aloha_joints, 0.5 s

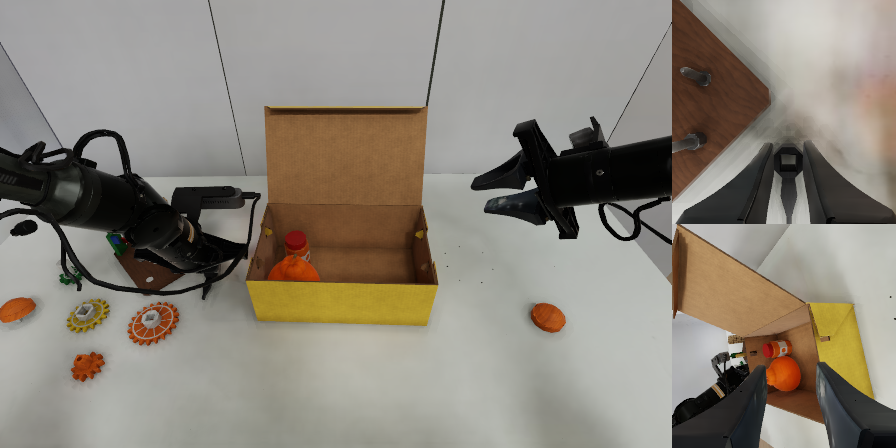R joints -11 94 -54 71 52 -32, 386 -216 194, 50 66 -56, -20 -55 -81, 35. L joints -16 113 -59 30 17 -44, 412 204 31, 42 0 -91, -1 -100 0, 20. Camera 15 -16 491, 73 1 -68, -1 -100 -2
[-0.277, 1.968, -1.037, 0.528, 0.300, -0.763, 0.21, -0.188, 1.635, -0.947, 1.245, 0.915, -0.565, 0.35]

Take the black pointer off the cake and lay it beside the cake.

[-0.283, 1.996, -1.025, 0.566, 0.277, -0.807, 0.00, -0.190, 1.631, -0.943, 1.256, 0.928, -0.573, 0.35]
